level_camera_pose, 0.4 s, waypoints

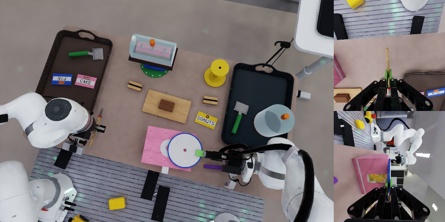R 126 929 37, -98 0 18, 0 -100 0, 8. L -307 973 143, 0 100 0, -97 0 25, 7. Camera 1048, 0 98 22, 100 0 0
R532732259402500518500400500008 L423743286500600500403500525007

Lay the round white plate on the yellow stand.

R532724259402501518500400500000 L423743286500600500403500525000
